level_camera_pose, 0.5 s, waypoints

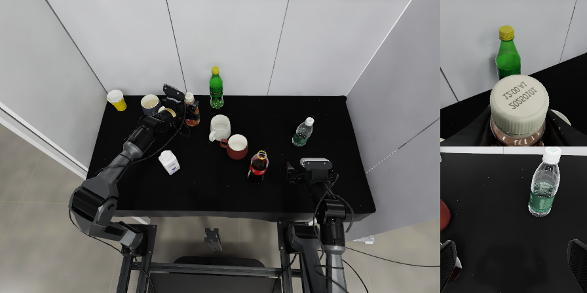R 270 766 326, -3 57 82, 100 1 3, 96. L -121 699 553, 42 46 78, 88 2 -48, 36. Camera 977, -2 88 47, 100 2 0
R568692332497557582600501503096 L470675388542546578588502452036

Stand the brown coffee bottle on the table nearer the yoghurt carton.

R551692328472561575594501534096 L419671381504540591600501496000
